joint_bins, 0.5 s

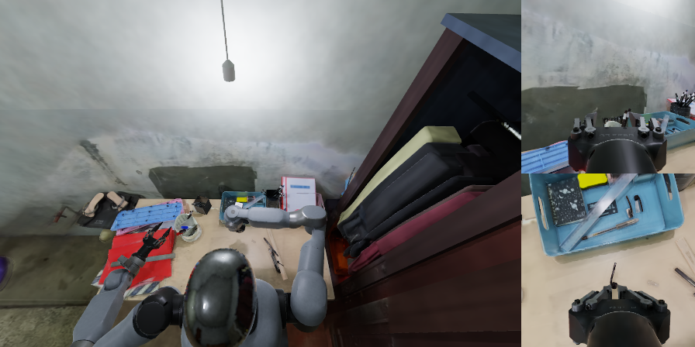R joints 8 75 -64 99 157 7 84, 408 44 95, 15 1 -99, -22 -97 -4, 11. L joints 132 -41 -65 -103 -63 -24 36, 389 413 214, 90 -43 -3, -43 -90 5, 59. Camera -62 -65 1238, 62 -2 -79, 0 -100 2

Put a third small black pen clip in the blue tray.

135 124 131 95 131 89 117 0 128 128 128 128 128 128 128 150
